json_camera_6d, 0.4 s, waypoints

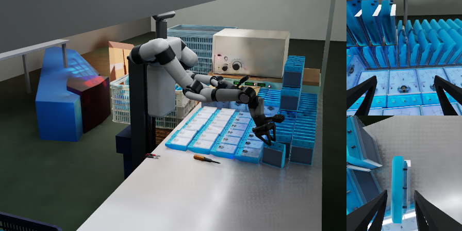R 447 118 1770, 47 88 6, -62 37 -70, 42. L 446 -88 2196, 85 47 -22, -40 31 -86, 89. Base. Camera 835, 0 -94 -34
{"right": {"position": [0.447, 0.118, 1.770], "rotation": [0.636, -0.289, -0.716, -0.615, 0.370, -0.696], "gripper": 0.042}, "left": {"position": [0.446, -0.088, 2.196], "rotation": [0.334, -0.826, -0.455, -0.398, 0.314, -0.862], "gripper": 0.089}, "base": [0.000, 0.000, 0.000]}

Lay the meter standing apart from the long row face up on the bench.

{"right": {"position": [0.450, 0.125, 1.775], "rotation": [0.634, -0.293, -0.716, -0.613, 0.375, -0.696], "gripper": 0.043}, "left": {"position": [0.446, -0.088, 2.196], "rotation": [0.334, -0.825, -0.456, -0.399, 0.315, -0.861], "gripper": 0.089}, "base": [0.000, 0.000, 0.000]}
